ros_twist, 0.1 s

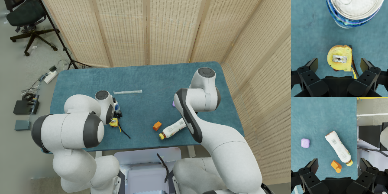R 323 -248 299, -3 1 -100, -100 2 3, 85. L 378 227 62, 0 0 -100, 10 -99 0, 85. Camera -110 2 1204, 50 -1 -87, -2 -100 -1

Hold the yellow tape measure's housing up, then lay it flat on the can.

right_twist: {linear: {x: 0.000, y: 0.000, z: 0.000}, angular: {x: 0.00, y: 0.00, z: 0.00}}
right_gripper: {position: 0.085}
left_twist: {linear: {x: -0.001, y: -0.001, z: -0.059}, angular: {x: 0.00, y: 0.00, z: 0.00}}
left_gripper: {position: 0.085}
